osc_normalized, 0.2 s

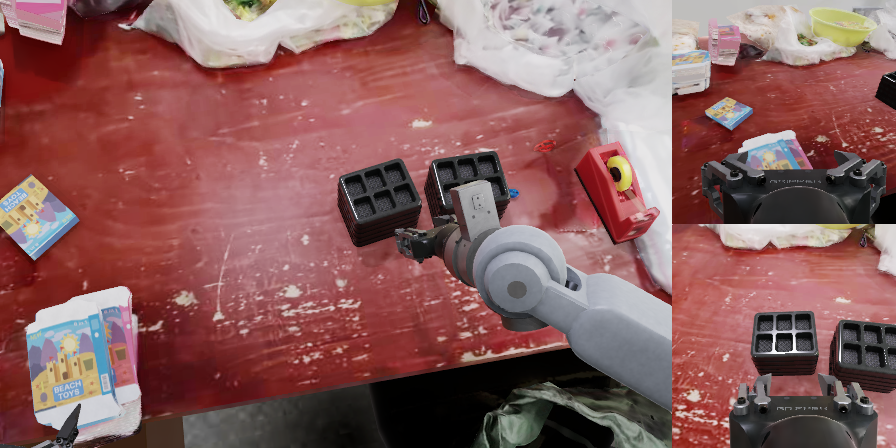R 484 -179 136, 59 14 -79, 17 -98 -5, 57. L 309 333 205, 80 -24 -55, -29 -96 -1, 102. Camera 87 10 1030, 42 -7 -90, -17 -98 0

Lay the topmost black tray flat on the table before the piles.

[0.112, 0.066, -0.037, -0.008, 0.029, 0.000, -0.10, 0.000, 0.000, 0.000, 0.000, 0.000, 0.000, -1.00]
